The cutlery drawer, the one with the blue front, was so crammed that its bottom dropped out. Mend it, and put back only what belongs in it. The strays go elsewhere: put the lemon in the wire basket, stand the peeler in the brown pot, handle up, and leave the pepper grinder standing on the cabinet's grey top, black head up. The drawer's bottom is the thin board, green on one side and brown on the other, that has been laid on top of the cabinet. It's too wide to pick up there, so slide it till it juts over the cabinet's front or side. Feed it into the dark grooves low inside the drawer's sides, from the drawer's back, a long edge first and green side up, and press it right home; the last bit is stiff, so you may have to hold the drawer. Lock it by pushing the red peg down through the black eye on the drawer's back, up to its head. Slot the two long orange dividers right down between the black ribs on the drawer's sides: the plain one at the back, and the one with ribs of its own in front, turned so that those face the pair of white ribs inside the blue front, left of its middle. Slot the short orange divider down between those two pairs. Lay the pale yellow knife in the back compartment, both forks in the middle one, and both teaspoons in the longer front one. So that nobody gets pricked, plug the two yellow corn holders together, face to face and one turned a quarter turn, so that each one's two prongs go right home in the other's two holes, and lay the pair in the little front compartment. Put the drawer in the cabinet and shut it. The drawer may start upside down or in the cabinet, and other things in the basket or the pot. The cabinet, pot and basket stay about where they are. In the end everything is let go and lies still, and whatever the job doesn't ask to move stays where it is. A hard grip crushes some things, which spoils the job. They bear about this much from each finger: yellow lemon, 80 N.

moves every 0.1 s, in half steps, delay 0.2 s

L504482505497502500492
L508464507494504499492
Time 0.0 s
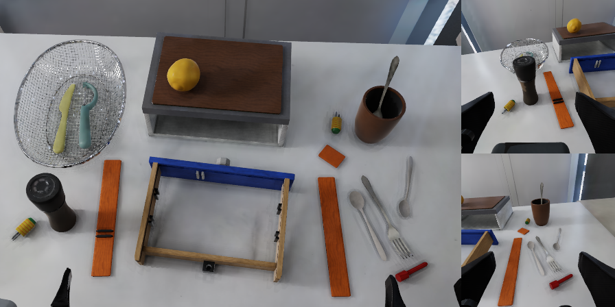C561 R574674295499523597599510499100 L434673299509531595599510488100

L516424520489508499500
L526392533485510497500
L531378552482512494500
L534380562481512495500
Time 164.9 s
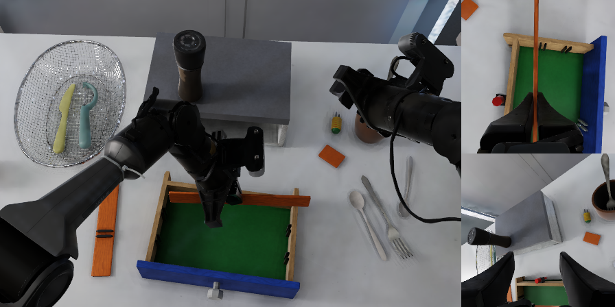C561 R546644356469566568577559478054 L507684330540591491496491400004

R500506497 L487520493509510508496
R500506497 L491514495507506505496
R502506499 L493512498505504503496
R500504500 L496512498
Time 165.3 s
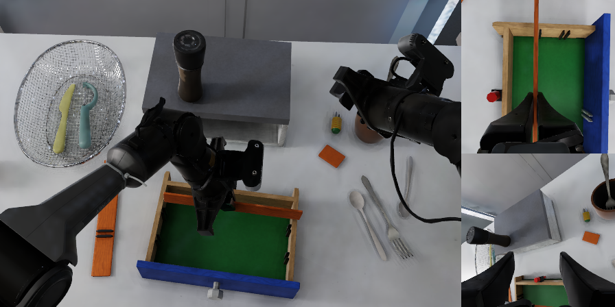C561 R546644356469567568578559478054 L504688329534594492490496401004

R500504500 L496516498
L496512498
L497512500
L499510498
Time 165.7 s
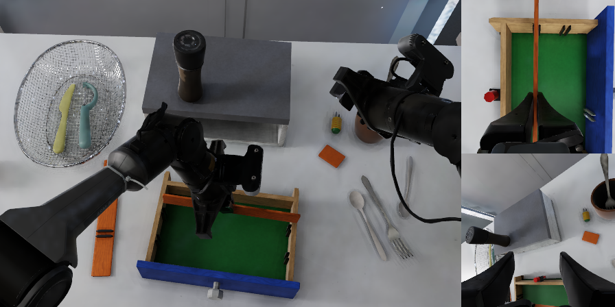C561 R546644356469567568578559478054 L504690329533594493489497401004

L499510498
L497508497
L497508497
L497506497
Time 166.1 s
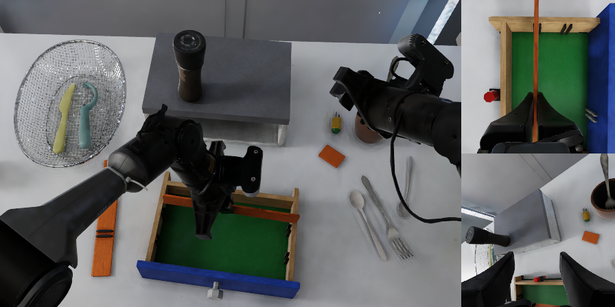C561 R546644356469567568578559478054 L504690329533594494489498401004

L499506498
L499506498
L499506498
L499506498
L499506498
L499506498
L499506498
L499504498
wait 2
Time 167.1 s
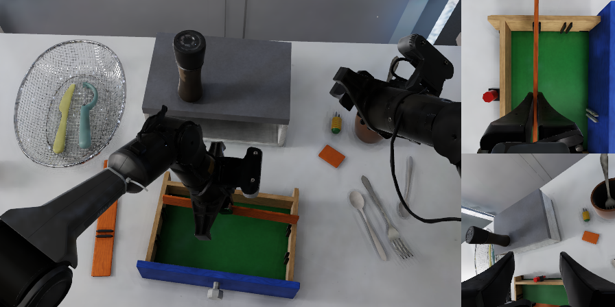C561 R546644355469567568578559477054 L504691329533594494488498401004

hold
L499502498
L499506498501500502496
L500510500501498504496
L502512499
L500512500
L498514501
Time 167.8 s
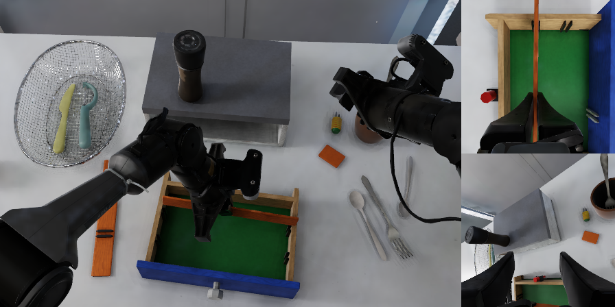C561 R546644356469567567578559477054 L504692329532594494488498401004

L498512501
L498510501
L498506501
L500504500
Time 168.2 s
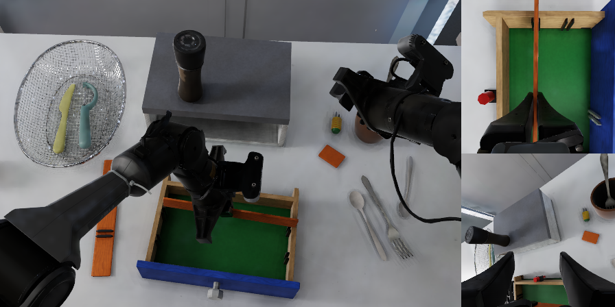C561 R546644356469567567578559477054 L504693329532595495488498401004

hold
hold
hold
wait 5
L498502501
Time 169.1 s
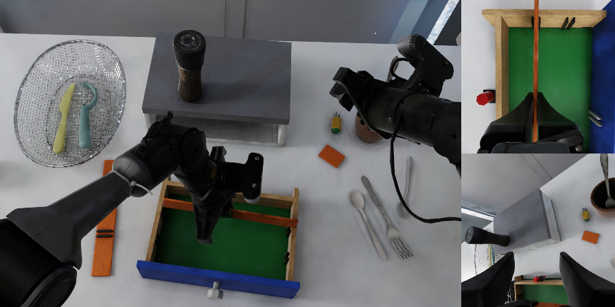C561 R546644356469567567578559477054 L504694329531595495489498401004

L500504500
L500508500
L500510500
L500512500
L500516500
L502518499
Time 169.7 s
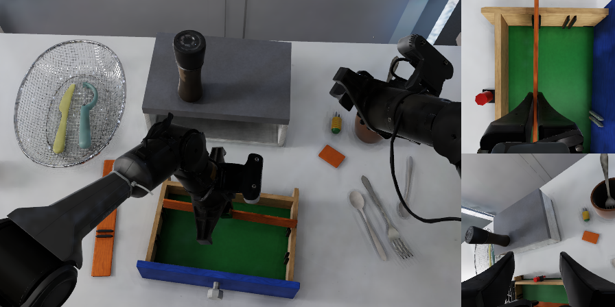C561 R546644356469567567578559477054 L504695329531595495489498401004

L500500500
L500500500500500500496
hold
hold
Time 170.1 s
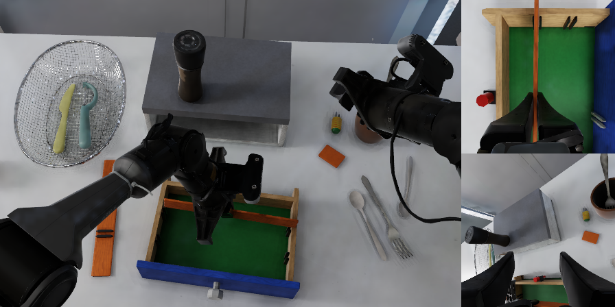C561 R546644356469567567578559477054 L504695329532595496488499401004

L499498498
L499494498
L499486498
L497478497497498503496
L497476497
L499476498
L500480500
L500482500
L502482499
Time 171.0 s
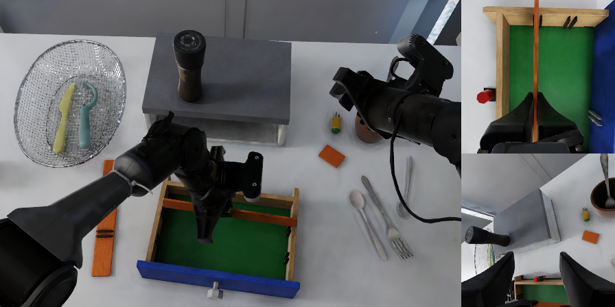C561 R546644356469567567578559477054 L504694329530595495490498401004

L501482502
L501482502
L503482500
L502484499
L500484500
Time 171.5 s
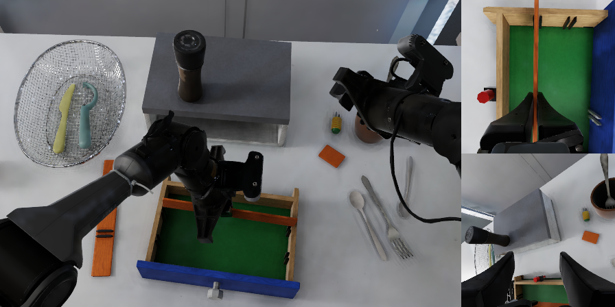C561 R546644356469567567578559477054 L504694329530595495490498401004

L500484500
L500484500
L503484500
L500484500
L501486502
L501486502
L501488502
L501488502
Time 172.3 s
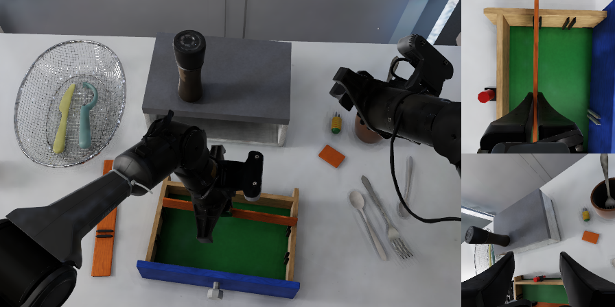C561 R546644356469567567578559477054 L504693329530595495490498401004

L501488502
L501488502
L501488502
L500490500
L500494500
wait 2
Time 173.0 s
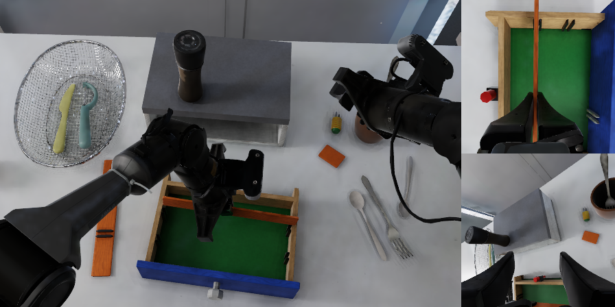C561 R546644356469567567578559477054 L504692329531595495490498401004

hold
L500502500
L500504500
L500510500
L500514500
L499520498
L499524498
L500526500
L502526499
L502528499
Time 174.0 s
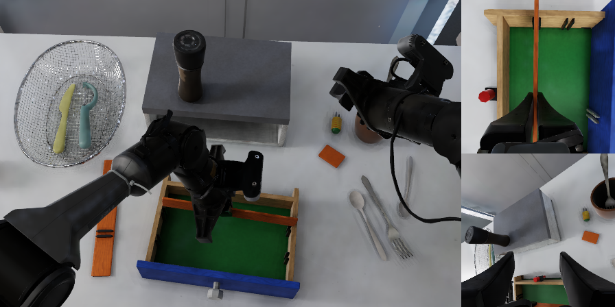C561 R546644356469567567578559477054 L503693329531595495489498401004

L502528499
L506528498
L507526497
L509526495
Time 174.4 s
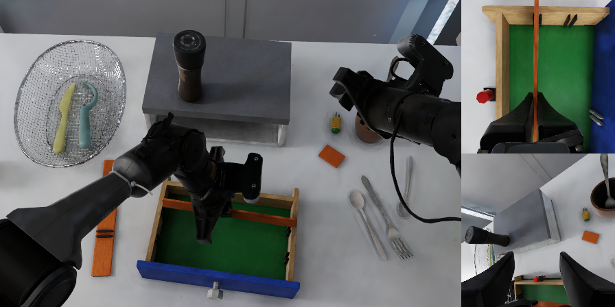C561 R546644356469567567578559477054 L503695329530595496489499401004

L509528495
L506532495496500498496
L500500500500500500496
L500500500
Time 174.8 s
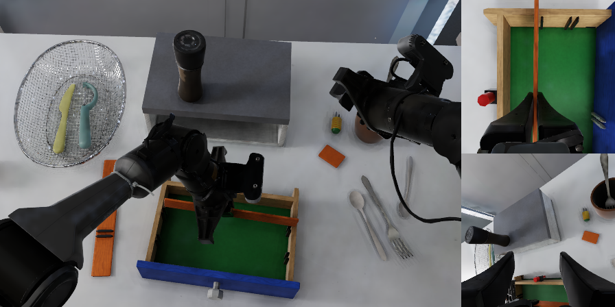C561 R546644356469567567578559477054 L504695329531595496489499401004

hold
hold
hold
hold
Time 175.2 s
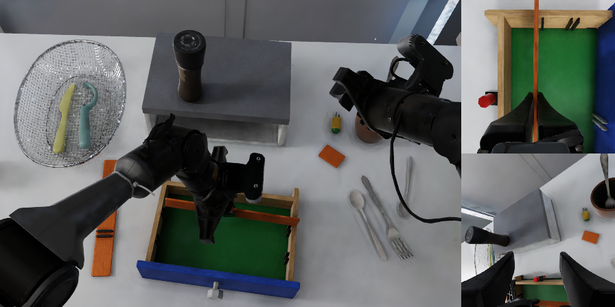C561 R546644356469567567578559477054 L505695329532595496489500401004

L499500498
L497496497
L496488495498500501496
L493482495497500503496
L495480494
L496482495
L497490500
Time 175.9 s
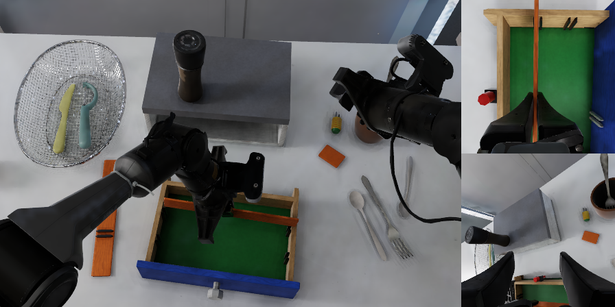C561 R546644356469567567578559477054 L504694329531595496489499401004

L498494501
L498496501
hold
hold
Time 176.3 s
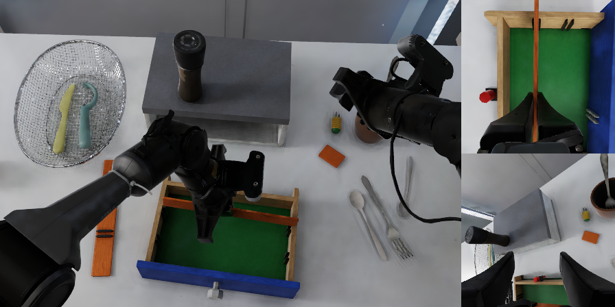C561 R546644356469567567578559477054 L504692328530595495489498401004

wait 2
L498500501
L500502503
L501506502
L501512502499500498496
L501514502
L500518500
L500518500
L500520500
L500518500
L500516500
L500516500
L501516502
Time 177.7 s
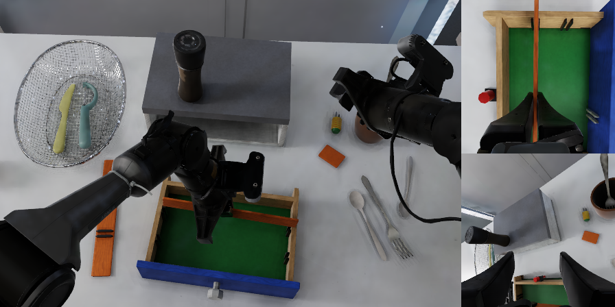C561 R546644356469567567578559477054 L504692328530595495489498401004

L501516502
L500512500
L500510500
L500508500
